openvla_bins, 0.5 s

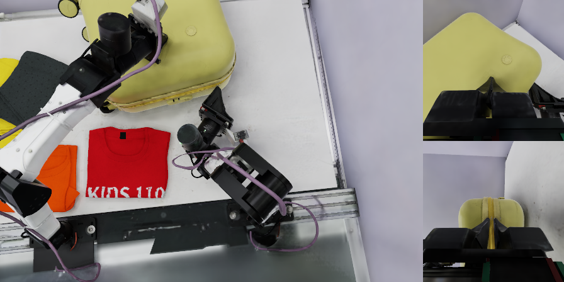R 21 -140 806, 55 -81 21, -1 24 97, 9. L -120 -266 697, 50 -68 54, 84 54 -10, 0. Camera 885, 0 -20 -98

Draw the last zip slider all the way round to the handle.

131 128 128 128 128 128 22 127 126 129 128 127 127 0
